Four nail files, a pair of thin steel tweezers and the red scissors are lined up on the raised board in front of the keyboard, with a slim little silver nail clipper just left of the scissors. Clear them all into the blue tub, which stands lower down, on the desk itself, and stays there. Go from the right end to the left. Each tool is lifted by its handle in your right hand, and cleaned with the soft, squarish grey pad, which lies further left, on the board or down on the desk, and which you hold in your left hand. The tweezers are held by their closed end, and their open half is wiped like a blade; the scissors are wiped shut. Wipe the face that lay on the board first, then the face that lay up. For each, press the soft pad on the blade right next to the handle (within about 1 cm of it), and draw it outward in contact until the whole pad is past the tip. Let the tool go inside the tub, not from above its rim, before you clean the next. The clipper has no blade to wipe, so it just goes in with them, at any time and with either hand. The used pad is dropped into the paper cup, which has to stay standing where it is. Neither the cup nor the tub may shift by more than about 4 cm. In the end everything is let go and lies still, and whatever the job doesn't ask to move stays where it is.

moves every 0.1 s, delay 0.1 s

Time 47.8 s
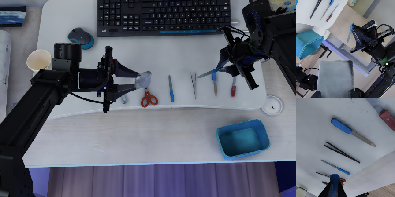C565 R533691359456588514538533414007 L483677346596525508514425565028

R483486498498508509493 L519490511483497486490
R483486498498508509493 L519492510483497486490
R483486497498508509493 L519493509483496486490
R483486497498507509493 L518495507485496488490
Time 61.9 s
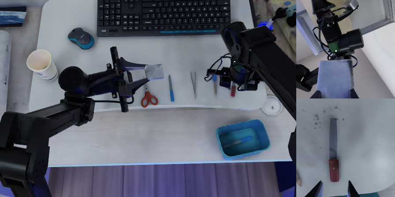C565 R548709352503600505598498481028 L489674350598489515483470594028

hold
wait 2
R500508501
R500516502
R500518501
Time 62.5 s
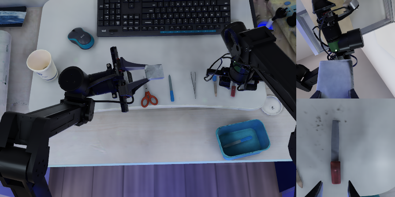C565 R547710352502600506598499481028 L489674350598489515483470594028

R500514501
R499508501
R499507500
R500504499500500500471
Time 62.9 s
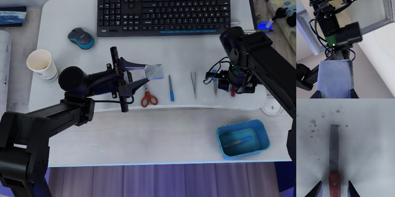C565 R547715353502600506598499481028 L489674350598489515483470594028

R500504500500500500471
R501504499499500499484
R501504498499500499490
R501504498499500499490
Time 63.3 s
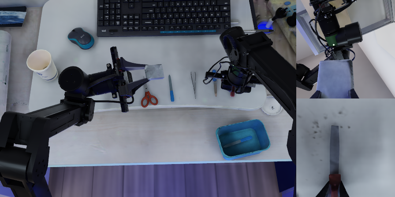C565 R547715353502600507598500481010 L489674350598489515483470594028

R501505498499500499490
R501493498501494500490
R501481499504488501490
R500477499507483502490
R499476501509481503490
R497480502510480504490
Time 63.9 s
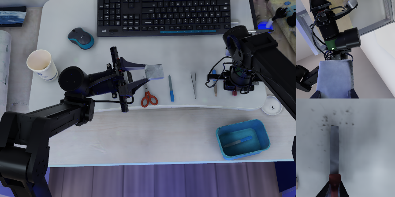C565 R547710353499599511600501496010 L489674350598489515483470594028

R497481503510479504490
R495480504510479504490
R494480504510479504490
R492481503510479504490
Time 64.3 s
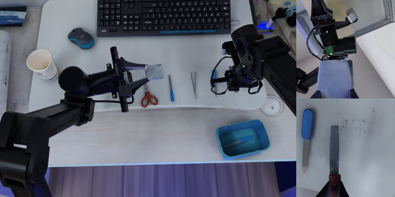C565 R547705353491598520598505521010 L489674350598489515483470594028

R491482503511480504490
R489482503511480504490
R488482503510479504490
R488483503510479504490
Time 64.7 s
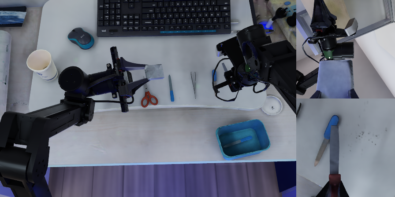C565 R544700354481595527589505545010 L489674350598489515483470594028

R487484503511479504490
R486484503511479504490
R485484504511479504490
R485485503511479505490
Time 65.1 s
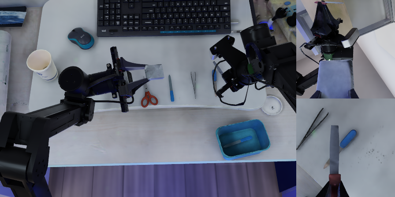C565 R540697354470591530575503566010 L489674350598489515483470594028

R484485502510479505490
R483485502510479505490
R483485503511479505490
R483485504511479505490
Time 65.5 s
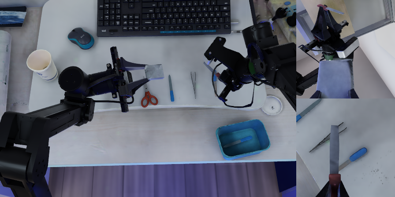C565 R535694355458586530556498583010 L489674350598489515483470594028

R483486504511479505490
R483487503511479505490
R483488502511479505490
R483486502511479505490
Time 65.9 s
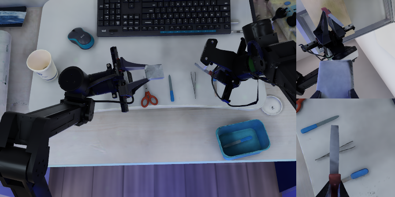C565 R530691356447581527534490594010 L489674350598489515483470594028

R482486502510479505490
R484488501509480505490 L511503502500500501490
R486490499508483504490 L520506504501499502490
R488490499507486504490 L523508504500499503490
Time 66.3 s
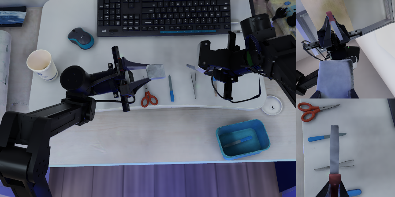C565 R524689357438575522511481597010 L492674350598490515483469594028

R492491499504491503490 L513506503
R493492499503492503490 L509505504
R493493498503492503490 L510504503501500502490
R492492498503493503490 L511504502
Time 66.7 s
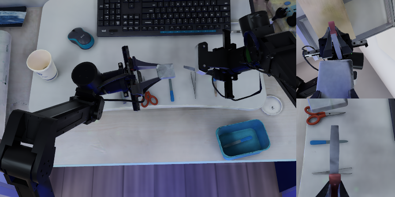C565 R522687357435573519501476597010 L497676352598492515483469594028

R493492498502494503490 L509503502
R493492499502494503490 L508504502
R494493499502494503490 L508503501500499501490
R494493498502495503490 L508503501
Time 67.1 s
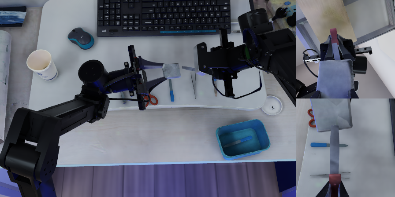C565 R521687357433572516495473596010 L501677352599494515483469594028

R494493498502495503490 L507502502500500502490
R495493499501496502490 L504501501
R496494499501498502490 L502501500
R497494498
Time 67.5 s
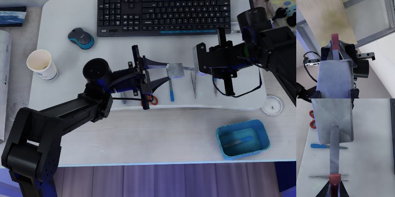C565 R520686358432572515491472595010 L503678353599495516484469594028

R497494498
R497493499
R497494499
R498495499
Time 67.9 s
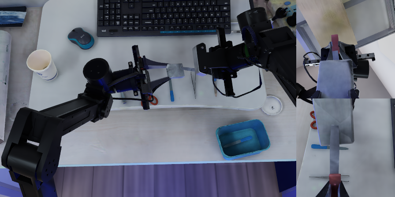C565 R520686357431571514491472595010 L503678353599496516484469594028

R499497500
hold
hold
hold
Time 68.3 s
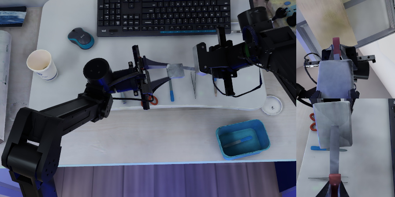C565 R520685357431570515491471595010 L503678353599496516484469594028

L511500500
L522501502501500499490
L521500501
L513499501
L504497502
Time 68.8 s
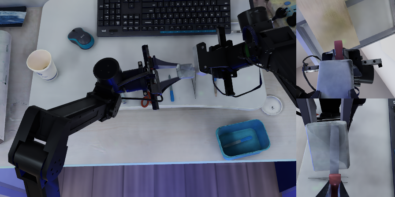C565 R520685357430570515491470595010 L510678352599495515485468593028

L501498502
L498496499
L495494498
L490490496
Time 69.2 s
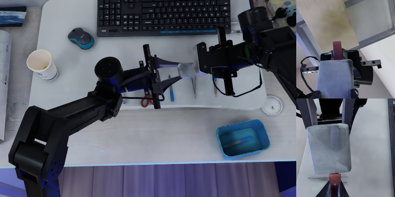C565 R520685357430570515491470595010 L510678353599495515484469594028

L485486496
L482483494
L481482493
L481482491
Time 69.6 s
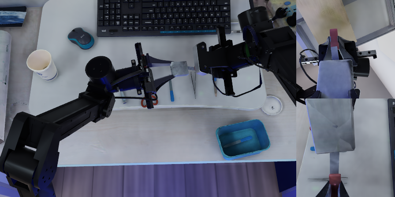C565 R520685357430570515491470595010 L505673352598495517482468593028

L482483491
L490483491500501504490
L498487494498499508490
L510491497498497511490
